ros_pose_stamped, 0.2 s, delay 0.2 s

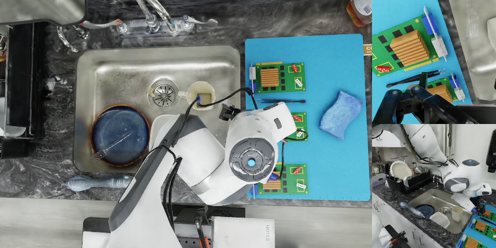R 530 -247 89, 31 -7 -95, 34 94 5, 88. Camera 444 -185 865, 8 13 -99, 2 -99 -13
pose: {position: {x: 0.5305, y: -0.2466, z: 0.0890}, orientation: {x: 0.176, y: 0.972, z: -0.005, w: 0.158}}
gripper: {position: 0.0877}

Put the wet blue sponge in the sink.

pose: {position: {x: 0.5360, y: -0.3272, z: 0.0889}, orientation: {x: 0.208, y: 0.970, z: -0.023, w: 0.127}}
gripper: {position: 0.0878}
